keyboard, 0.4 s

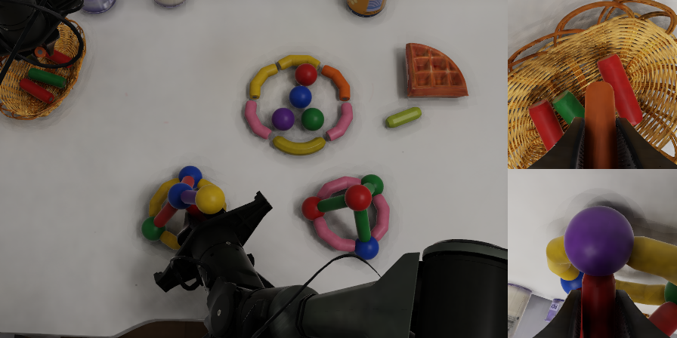R -76 755 223, -29 67 68, -78 25 -58, 17. L -311 732 460, -9 99 13, 80 0 60, 16. Camera 805, -1 93 36, 100 1 0

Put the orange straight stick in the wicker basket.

R> x12 L> z16
